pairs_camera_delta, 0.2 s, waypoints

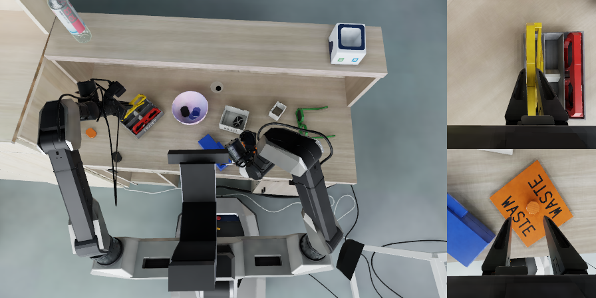R 89 22 983, 7 -22 97, 99 14 -4, 39. L -387 -180 1022, 43 -26 87, 75 63 -18, 10. Camera 1002, -1 -30 -95

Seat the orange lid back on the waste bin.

R: position x=+7 y=-3 z=+16 rotation rx=-0.6 ry=+1.1 rz=+0.3 grip=+1 | L: position x=+0 y=+4 z=+9 rotation rx=-0.3 ry=+0.0 rz=-0.2 grip=-10
